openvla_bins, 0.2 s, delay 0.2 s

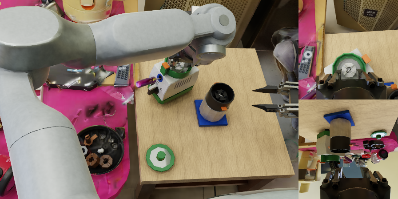R 281 -4 852, -96 -5 28, -19 83 -52, 45. L 83 -97 939, -14 14 98, 99 4 13, 35. Camera 869, 14 -51 -85

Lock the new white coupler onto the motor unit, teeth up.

128 128 128 128 128 128 122 128 128 128 128 128 128 0
